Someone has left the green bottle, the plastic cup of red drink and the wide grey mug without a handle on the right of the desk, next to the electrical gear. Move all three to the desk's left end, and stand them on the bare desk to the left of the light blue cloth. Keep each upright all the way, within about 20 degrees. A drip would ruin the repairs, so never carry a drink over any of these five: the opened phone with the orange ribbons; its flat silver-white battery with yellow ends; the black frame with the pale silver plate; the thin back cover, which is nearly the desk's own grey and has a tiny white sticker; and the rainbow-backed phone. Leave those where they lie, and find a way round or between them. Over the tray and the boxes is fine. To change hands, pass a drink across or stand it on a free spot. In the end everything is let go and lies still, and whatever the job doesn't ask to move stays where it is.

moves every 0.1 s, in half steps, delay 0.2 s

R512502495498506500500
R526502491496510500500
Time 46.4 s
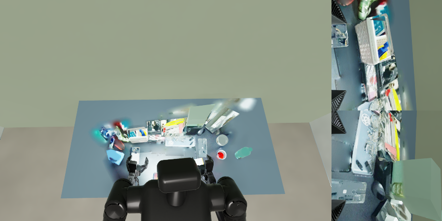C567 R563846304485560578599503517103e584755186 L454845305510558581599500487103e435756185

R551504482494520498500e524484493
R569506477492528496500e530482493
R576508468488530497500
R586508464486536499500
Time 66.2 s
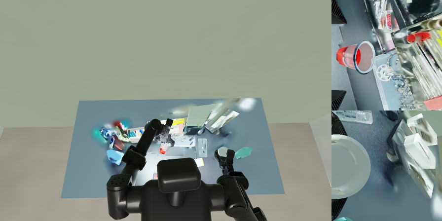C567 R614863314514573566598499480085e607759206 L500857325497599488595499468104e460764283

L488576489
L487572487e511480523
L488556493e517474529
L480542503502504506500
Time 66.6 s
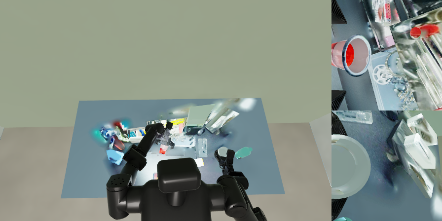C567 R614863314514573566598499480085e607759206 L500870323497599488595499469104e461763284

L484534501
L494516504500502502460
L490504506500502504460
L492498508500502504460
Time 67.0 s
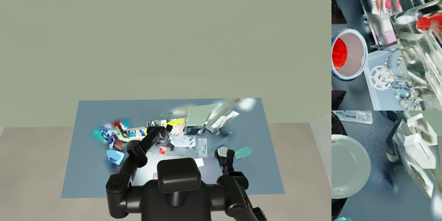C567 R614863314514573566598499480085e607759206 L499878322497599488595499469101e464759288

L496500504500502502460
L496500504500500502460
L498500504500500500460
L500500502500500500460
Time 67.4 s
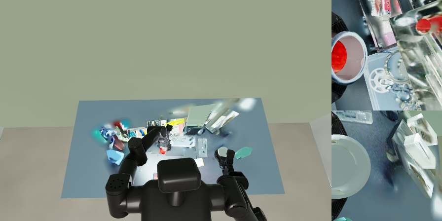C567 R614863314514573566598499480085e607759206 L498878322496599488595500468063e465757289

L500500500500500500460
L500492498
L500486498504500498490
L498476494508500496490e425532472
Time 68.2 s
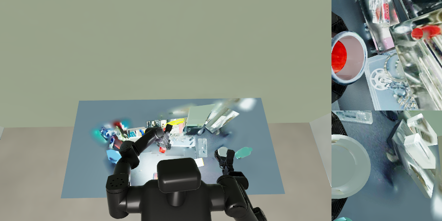C567 R614863314514573566598499480085e607759206 L498873323497600495595502468063e452762285

L504502492
L502502492
L502502492
L500502494
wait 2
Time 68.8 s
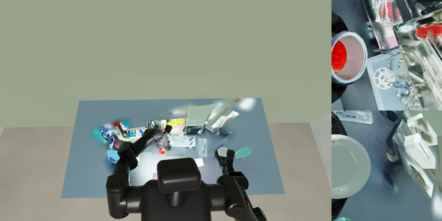C567 R614863314514573566598499480085e607759206 L498873322497600495595501468063e450763284

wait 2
R498504490 L500496502506500498490
R497506480500498500490 L500490504510500496490
R492508462500494500490 L496484502518498493490
R490508449498492500490 L494476506527498489490
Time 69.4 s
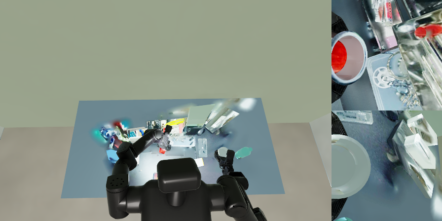C567 R614863313514573567598499481085e607759205 L498872322498600498595501467063e447763283

R485506433498490500490 L488474501533498490490
R481500427498490500490 L486470503535498490490
R474502419498490500490 L490468500533498488490
R470504416498488500490 L490466502535498488490
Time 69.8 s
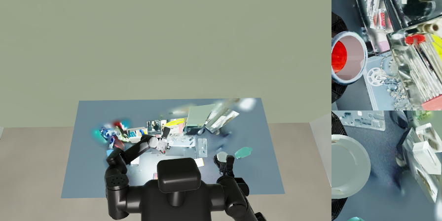C567 R611864303509573567599500486085e607755199 L498866325505598519595501469063e434766273

R464504418498488500490 L486466499535498490490
R462504420498488500490 L486468497533498490490
R453502426500488500490 L482468501533496490490
R449502428498490500490 L480470505532496492490
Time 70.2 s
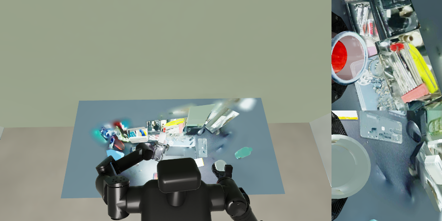C567 R604864288504574568600499495085e606749192 L496858328513589544596500471063e421767262

R441504433498490500490 L472474507532494492490
R437502441498490500490 L467476512532492492490
R432502449498490502490 L457482514532490494490
R428502455500490502490 L453486518532488494490
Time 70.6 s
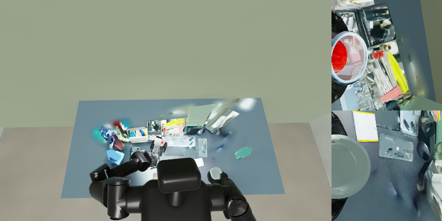C567 R593864275499574567600499503085e604745187 L492850332517573566597500475063e414766252

R424500466500488500490 L445494523532486496490
R421502468498488500490 L441498527530486495490
R419500480500490502490e473504487 L432502537530482495490
R417500484500490502490e471508489 L424500544530480497490e541528472
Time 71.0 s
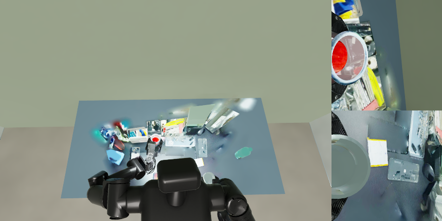C567 R579864267493574567599499512085e601744184 L483846338514554583599500484063e413767245

R416500494500490500490 L412504548524476499490e541524480
R418498504500490500490 L402506549516472499490
R415498518500490502490 L396502547508474500490
R419498528500488502490 L394498543504474500490
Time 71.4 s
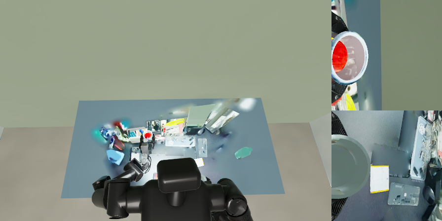C567 R563865264488575565598499519085e596745182 L466846347501536593600500499063e419770241

R426496545502488500490 L386494535504474502490
R431496555502490500490 L383496524502472502490
R439496565502490502490 L381496508500472502490
R444494573504488502490 L380496496500474500490e491496482
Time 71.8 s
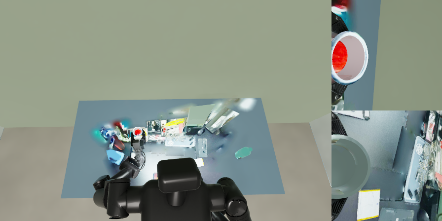C567 R547865269482575563596499528085e593750185 L444846354484534593599500517063e420771242

R454494580504488500490 L381498476500474500490e489496469
R458494582502490500490e504544552 L382504458500472502490
R458494584502490500490e503544558 L393504445500474502490
R458494584504486500490 L397504435500474502490
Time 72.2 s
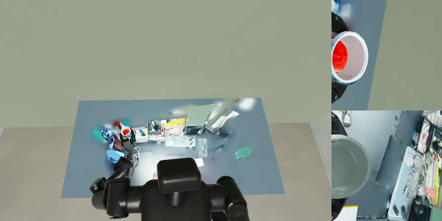C567 R537865282477575562594500535085e591758192 L421845352467534588594499535063e418770239

R450494578504486502490 L407516425498474500490
R446496574502488500490 L416530420498474500490
R437496565502490500490 L420530414498474502490
R431494559502490500490 L424524410498474500490
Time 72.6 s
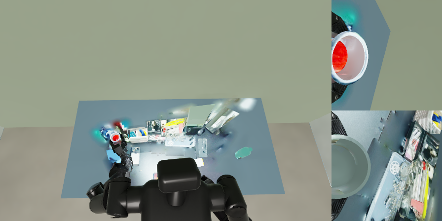C567 R528865296472575560590500543085e590766202 L401847339451533581585499552063e416769233

R426496547500488500490e481532561 L424516410500474500490
R422496542502488502490e483528565 L422512408500474502490
R420496538504486500490 L424522408498474500490
R420498532502488500490 L424530410498474500490
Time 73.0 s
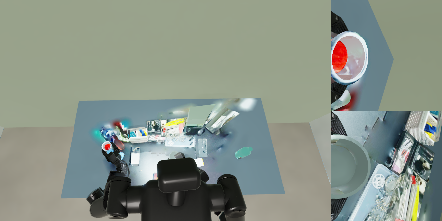C567 R515865306467575557587500550085e584772213 L385851322437533570575499567063e417769227

R427498527500490500490 L424536414498474500490e537516484
R437498523500490500490 L426538416498474500490e541518490
R451508516500492500490e490510550 L428532416498474498490
R463514512e496508548 L436522425498476498490
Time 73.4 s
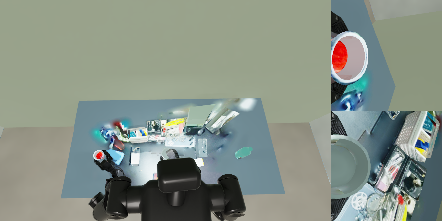C567 R500865311463575555583500556085e578776222 L370856305426534558562500579063e421771224

R481528511 L452526450498484498490
R490534510 L470538467498490498490
R494534502 L489536487500494498490
R496526502e503502528 L498530500
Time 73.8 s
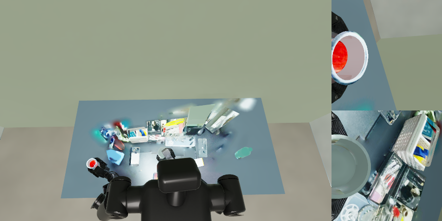C567 R494869313461575554581500558085e576778230 L358863292420536547551500586063e426773225

R498520502e509502530 L500526506
R504518506 L502524504
R502510506 L504512506
R500504502 L504504508
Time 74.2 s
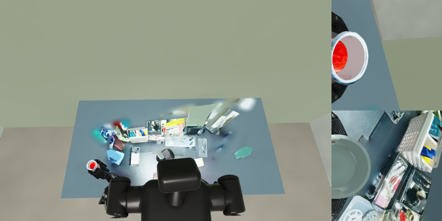C567 R493875313461575554581500558085e575778234 L357869290420537547550500586063e435777235

L500498508e498500498
Le494500490
L493502482500490498490e495500486
L493506474500490498490e495500488
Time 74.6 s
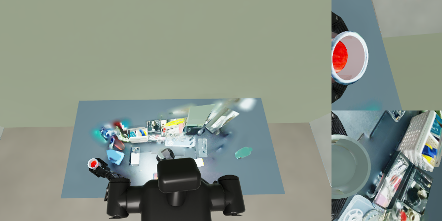C567 R494875313461575554581500558085e575778235 L358869294420536549552500585063e439778243

L508510494
L514508511498506498490
L504502506
L500504494
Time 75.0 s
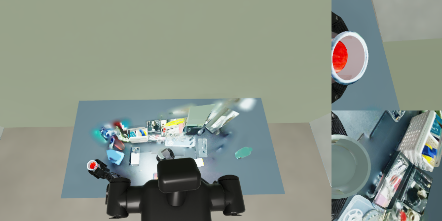C567 R494875313461575554581500558085e575778235 L357870291419536546549500587063e439778241

L500504490
L500502496
hold
hold
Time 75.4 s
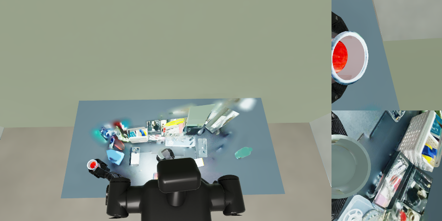C567 R494875313461575554581500558085e575778235 L357870291419537546549500587063e439778241

hold
hold
R500500500500498500519 L500500500500500500540
R500500500500498500519 L500500500500500500540
R500500500500500500517 L498500500500500500537
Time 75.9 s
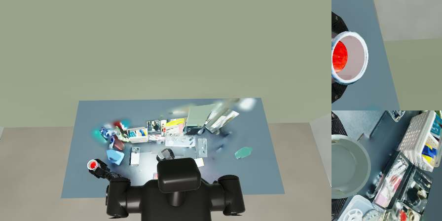C567 R493875313461575554581500559085e575778235 L357870291419537546549499587064e439778240

R500500500500500500509 L498500500500500500519
L500500500500500500506
hold
hold
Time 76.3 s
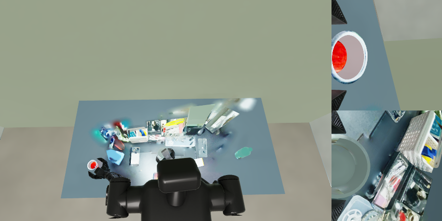C567 R493875314461575554581500559103e575778235 L357870291419537546549500587103e439778239

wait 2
R509486488 L514492493
R517472479 L529486483
R534448458 L562478461
R547428444 L583474444496504500500
R577426444502510502500 L611472449494514496500
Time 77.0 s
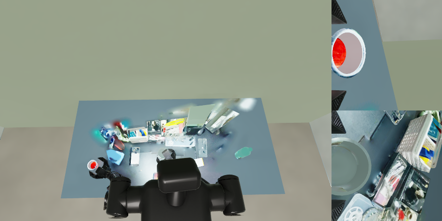C567 R495871311461575554581500559103e580777231 L361867290418536545547498588104e438777229

R599430449504520502500 L622474456494522494500
R624452462504528502500e582448428 L625480474492532492500
R631466476504532504500e569446435 L625490486488538489500e465454430
R641480485504534500500 L618490498488542489500e457456446
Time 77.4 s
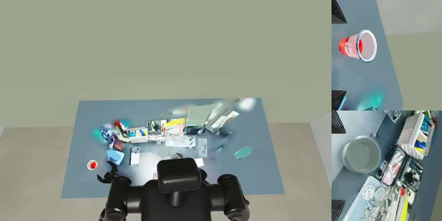C567 R511856302465573559586500551103e595770218 L382861284424539552557499582104e435771207

R641480485504536500500 L618492504488544489500
R639480485506536500500 L616492504488542491500
R641478485506536500500 L616490506488542493500
R639480483504534500500 L616490506488542493500
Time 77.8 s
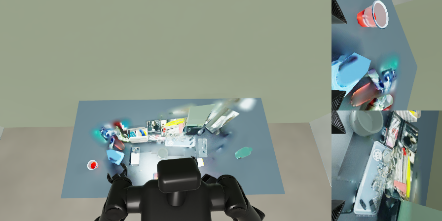C567 R538850300479569569596500528103e606760206 L406858285445548568578500563104e428763197

R641478485506534498500 L616488506488542493500
R641478487506536498500e506454454 L618488508486542493500
R641480485506536498500e498458456 L618488508486542495500
R641478485506536498500 L616486510488542495500e470482507
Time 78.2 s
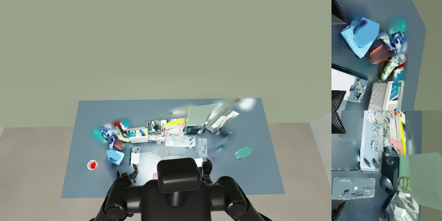C567 R566845298497565576600500503103e612750198 L430857288469556577593500538104e421758195

R643478485506536498500 L618488510488544497500e473488511
R641478487506536496500 L614486509488542497500
R641478485506536494500 L615484514488542499500
R641476487506536496500 L615480518488542499500
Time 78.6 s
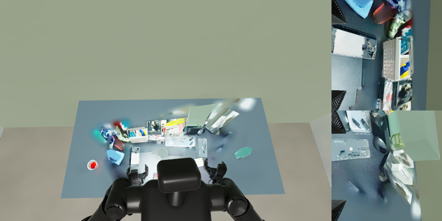C567 R593840296517561577597501478103e612743191 L453855289494564576600500508104e414755198

R641474487506536496500 L617480520490540500500
R640480497506534494500e485502487 L611490527492538502500
R636488504504532494500e484516497 L610500535492536502500
R619508530504524496500 L590522554496526500500
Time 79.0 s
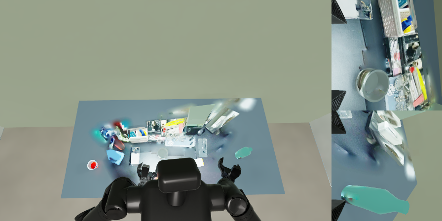C567 R621835294537557573589501454103e611740189 L476854291515572568598500479104e411757205

R600524551504516496500 L571538567498516500500
R568528551502508498500 L539544556500506502500e552544535
R542522546 L528530545e543532520
R519510525 L513518519
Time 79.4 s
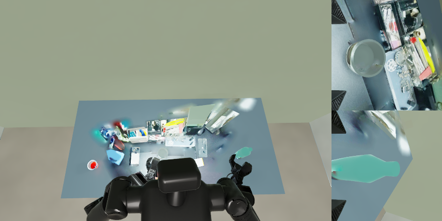C567 R642838299549555567581500441103e610746192 L492860299525575561593500463104e417766214

R506502510 L506502508
L504498502
hold
hold
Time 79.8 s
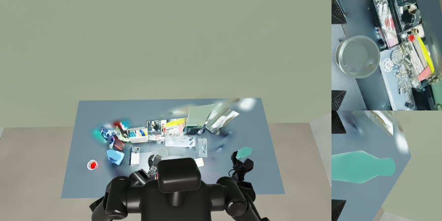C567 R646840304550555567580500441103e610749196 L494863303524575562593500463104e422769217

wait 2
R506510506 L506508508
R511518513 L509516518
R521526525500502498500 L514530535500502498500
R526532535 L518540545
R524528537 L514538543
R521522531 L514530535
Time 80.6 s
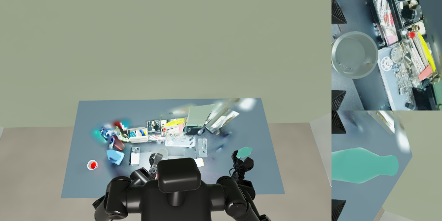C567 R649844307550555567580499440103e610753200 L496868307526575561592499462104e425772220

R517518523 L511526527
R513516521 L509522522
R507508512500502500460 L505510514500498500460
R500502504500500502460 L502502506500500500460
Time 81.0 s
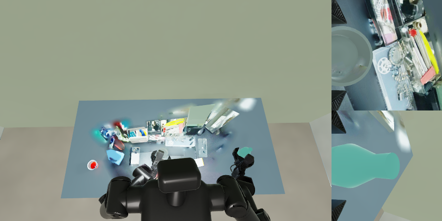C567 R653849312551554567580499440103e609757206 L498874313526574562592499462104e431775225

R498502498500500502460 L500500500500500500460
R500500500500500500460 L498502498500500500460
R502498500500500500460 L498502498500500500460
R502500500500500500460 L498502498500500500460
